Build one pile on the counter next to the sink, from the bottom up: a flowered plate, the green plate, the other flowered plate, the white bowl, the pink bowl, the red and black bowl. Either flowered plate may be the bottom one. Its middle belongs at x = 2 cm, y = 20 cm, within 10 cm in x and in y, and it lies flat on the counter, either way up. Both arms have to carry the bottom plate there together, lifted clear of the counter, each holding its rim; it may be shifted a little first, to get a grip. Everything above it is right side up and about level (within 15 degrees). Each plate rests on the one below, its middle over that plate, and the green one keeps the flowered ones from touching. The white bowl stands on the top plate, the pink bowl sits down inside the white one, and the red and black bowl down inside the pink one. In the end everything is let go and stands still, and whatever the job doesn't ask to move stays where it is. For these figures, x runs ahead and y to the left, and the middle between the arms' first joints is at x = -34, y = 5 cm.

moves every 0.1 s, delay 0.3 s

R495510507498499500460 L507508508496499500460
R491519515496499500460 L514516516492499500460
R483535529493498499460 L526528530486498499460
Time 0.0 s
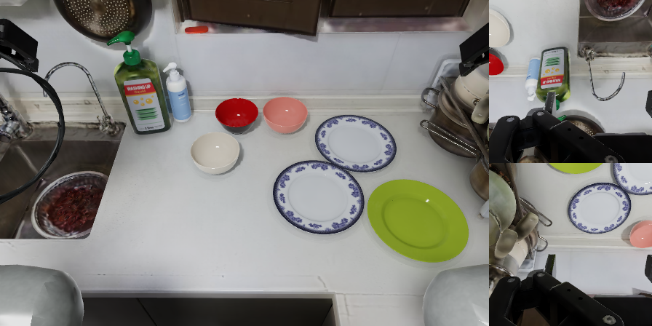C549 R591585368500588547400500500087e575540220 L408582370499587550400498501088e423541221

R479543536491497499460 L533534537483497497460
R476547540490496500461 L539540535482497496460
R478545540490496500471 L541539531484497494470
R478545539490497499481 L543540521487497492480
R477546539490497499491 L545542516488498490489
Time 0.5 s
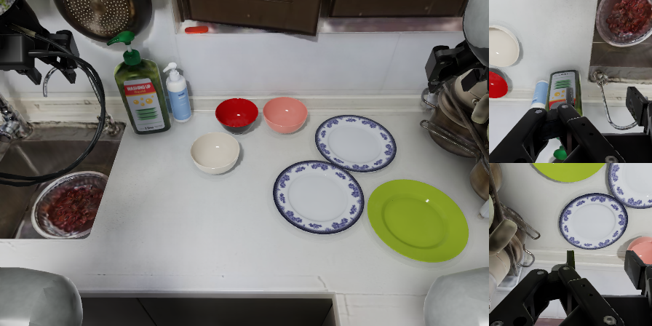C549 R584601379500593536400501495048e578528237 L420597382500596529400501497050e422525242

R477548538490496501500 L548543509492498487500
R479549536489496502500 L550543505494497485500
R483553528488495505500 L549542495497497484500
R486557522488494508500 L550542490499497483500
R498558501489494516500 L550541485502497481500
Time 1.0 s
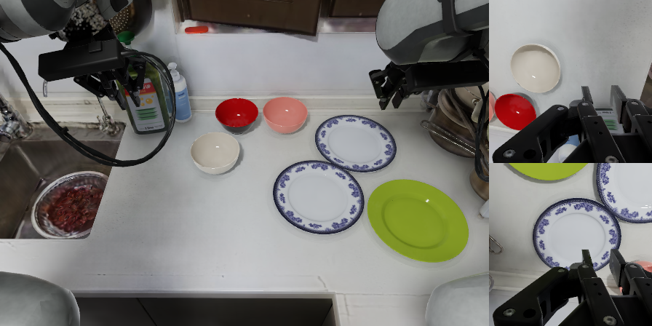C549 R572627398498599517401500488023e577515278 L444620390517598507402518491024e422515273

R506557486489494521500 L549541482504497480500
R517544467492494524500 L548540481504496480500
R520535461494495524500 L549540481504496480500
R511527470497497516500 L551540482504496480500
R503527484499498508500 L553544480505496479500e532510546
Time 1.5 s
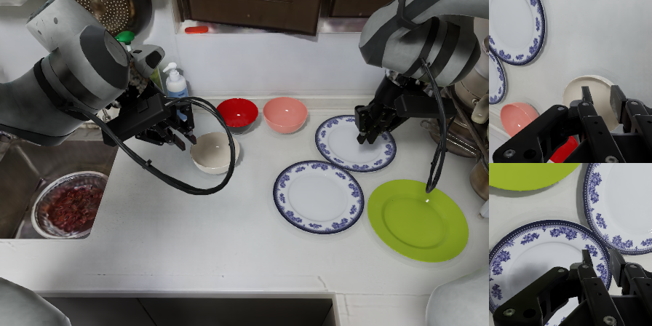C549 R570658399473596494406473480023e577520310 L471641383548587509414549486024e424515285

R493516497 L557547478505496478500e538515552
R496505500 L560549479505495477500e543522558
R501497501 L547544489505495484500e539525552
R501498499 L532536499504497492500e532524540
L513514505
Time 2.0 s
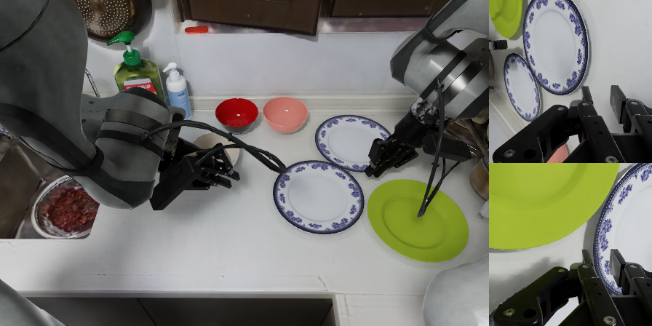C549 R574671388455588487414453478023e581524319 L495660372573567515435575485024e434518302

L503500503
L498497499
hold
hold
hold
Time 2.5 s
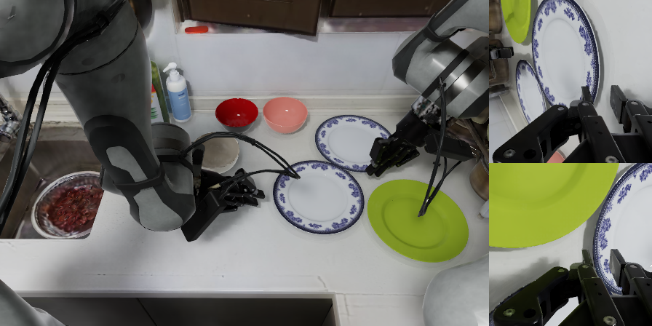C549 R574670388455588488414453478023e581524319 L506671370579557520444582486024e445525317

hold
R496507500 L506505502
R493513499 L511511504
R489519499 L518516505
R489519498 L519517505
R491517498 L517513505
R492514499 L513511504
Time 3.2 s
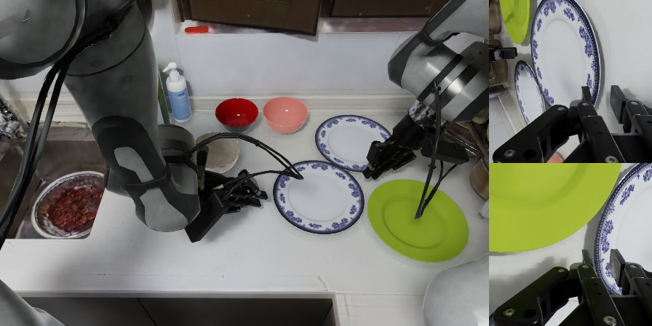C549 R572674387455588487414453478023e581525321 L509674371579557520444582485024e447527318

R491510499 L512508504
R489506499 L512507503
R490503498 L511505502
R492502498 L508504502
R497501499500501500476 L503502501500500500476
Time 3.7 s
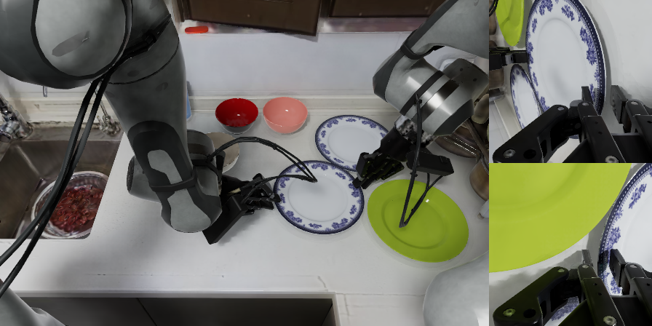C549 R568681386455588487414453478023e580528326 L516679373580557520445582485024e452532323

R500501499500501500476 L500501501500500500476
R501501500500501500480 L498501500500500500480
R501500501500500500484 L500499500501500500490
R501500501501500500484 L501498500501500500495
R501500500500500500484 L501498499501500500495
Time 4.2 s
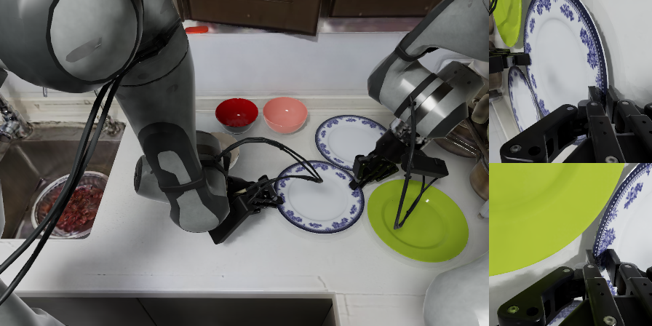C549 R566682386455588488414453478015e579528326 L518681374579558520444582485008e454533324

L501499499500500500495
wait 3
R490495498 L491494498
R480489496 L481488495
R464476493 L464476492
R456469490 L457469490
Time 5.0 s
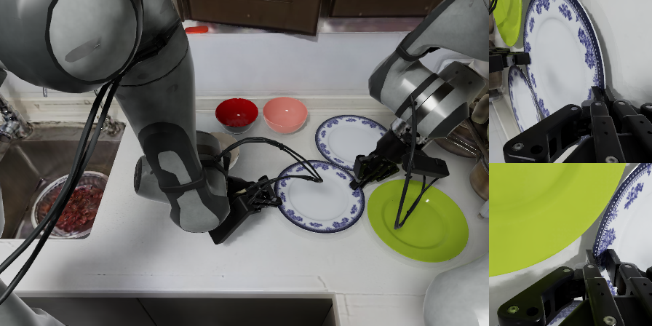C549 R565681385455588488415453478015e579528325 L518680374579558520444582485005e453532323

R450471488 L450471488
R448477487 L448477487
R445488488 L445487488
R443493488 L443493488
R442498487 L443498487
